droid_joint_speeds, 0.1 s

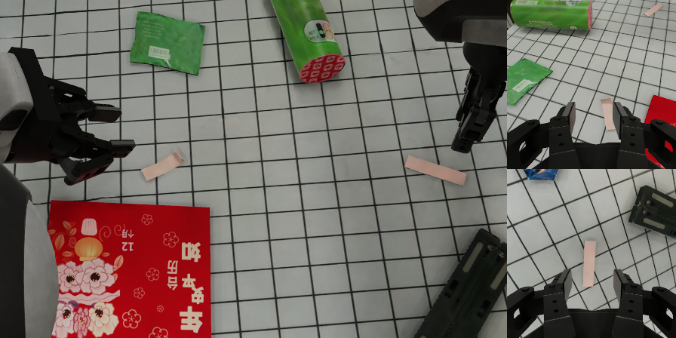R joints 3 19 -7 -126 9 129 56, 488 -271 95, -25 11 -96, -89 37 27, 44. L joints -30 21 33 -135 -89 125 102, 521 153 97, 27 -70 -67, -94 -33 -4, 40. Camera 96 24 871, 42 -4 -91, -10 -100 0

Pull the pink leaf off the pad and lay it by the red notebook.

[-0.01, 0.00, 0.01, -0.01, 0.01, 0.02, -0.01, 0.48, 0.02, -0.01, -0.03, 0.00, 0.00, 0.01, 0.01, 0.53]
